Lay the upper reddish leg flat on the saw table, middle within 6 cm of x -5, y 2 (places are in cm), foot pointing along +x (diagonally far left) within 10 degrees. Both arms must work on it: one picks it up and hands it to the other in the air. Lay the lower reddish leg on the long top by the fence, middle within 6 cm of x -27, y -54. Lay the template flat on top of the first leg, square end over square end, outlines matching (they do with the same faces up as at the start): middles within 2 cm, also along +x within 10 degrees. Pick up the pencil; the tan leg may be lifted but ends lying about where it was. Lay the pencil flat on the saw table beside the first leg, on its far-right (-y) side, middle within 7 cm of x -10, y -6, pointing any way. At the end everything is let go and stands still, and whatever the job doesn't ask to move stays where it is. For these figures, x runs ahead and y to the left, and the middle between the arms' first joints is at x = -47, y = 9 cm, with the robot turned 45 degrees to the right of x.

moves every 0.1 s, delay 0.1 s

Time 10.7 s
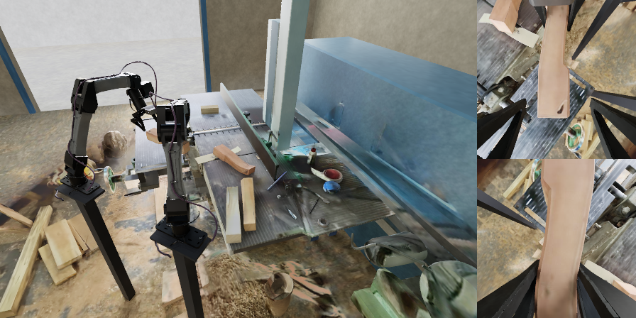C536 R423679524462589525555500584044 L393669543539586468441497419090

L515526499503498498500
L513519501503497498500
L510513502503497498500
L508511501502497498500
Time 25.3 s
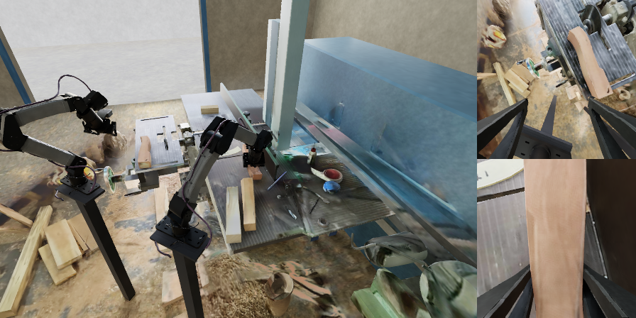C536 R521710519495588547600501507052 L343667527506587549599502485085

R504500508503500498490 L501485502504512497500
R504500508503500499490 L503484504505509496500
R503500507503500499490 L505484504505507496500
R503500506 L507485504506506496500
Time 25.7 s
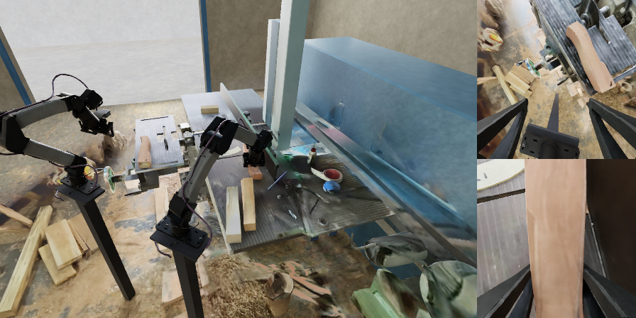C536 R521710520496587548600501507052 L341667526509588546597502477085

R502500505 L507485505506504496500
R502500504 L506486505506503496500
R501500502 L506486505506503496500
L505487505505502497500
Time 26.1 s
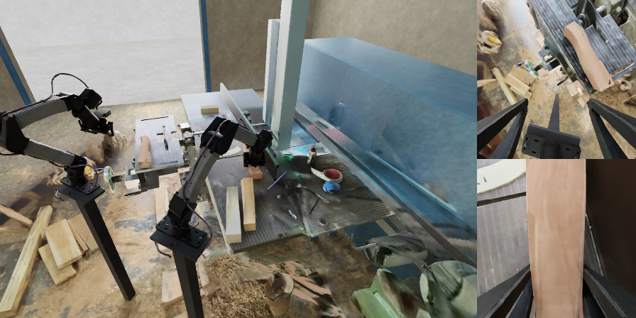C536 R521710521496587550600500507052 L341666526511588547597502474085

L504491505504501497500
L503495505503500498500
L502499503
L501499502
